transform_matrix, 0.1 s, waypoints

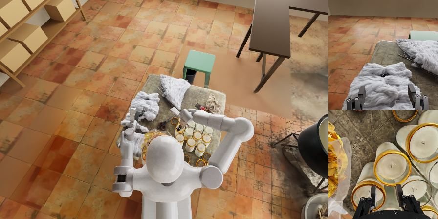R 403 -125 210, 8 7 -99, 60 -80 0, 33. L 567 216 242, 96 -15 -24, -15 -99 2, 71. Camera -113 5 1454, 49 0 -87, -2 -100 -1
right matrix: 0.798 0.597 0.081 0.403 0.593 -0.802 0.065 -0.125 0.104 -0.004 -0.995 0.210; gripper: 0.033
left matrix: 0.243 -0.153 0.958 0.567 -0.021 -0.988 -0.152 0.216 0.970 0.017 -0.244 0.242; gripper: 0.071

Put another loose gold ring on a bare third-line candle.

right matrix: 0.822 0.564 0.077 0.385 0.563 -0.825 0.037 -0.126 0.085 0.013 -0.996 0.217; gripper: 0.032
